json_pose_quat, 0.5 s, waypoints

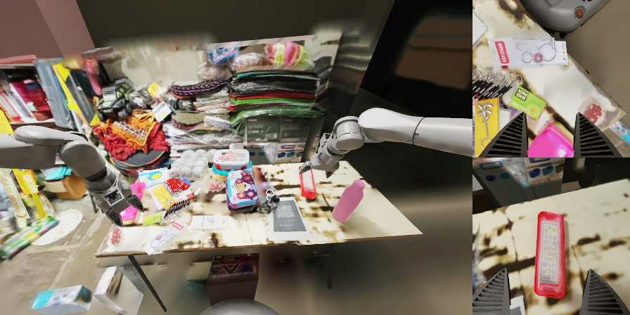R 659 -337 139, 44 -9 -89, -21 -98 0, 111. L 450 427 102, 10 -1 -99, -74 66 -8, 71. Base. Camera 54 26 684, 80 0 -60, 0 -100 1
{"right": {"position": [0.659, -0.337, 0.139], "rotation": [0.024, 0.967, -0.101, 0.232], "gripper": 0.111}, "left": {"position": [0.450, 0.427, 0.102], "rotation": [0.045, -0.410, 0.911, -0.026], "gripper": 0.071}, "base": [0.000, 0.000, 0.000]}

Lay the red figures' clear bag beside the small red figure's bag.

{"right": {"position": [0.660, -0.338, 0.139], "rotation": [0.025, 0.967, -0.101, 0.233], "gripper": 0.112}, "left": {"position": [0.544, 0.298, 0.119], "rotation": [0.014, -0.620, 0.778, -0.099], "gripper": 0.072}}
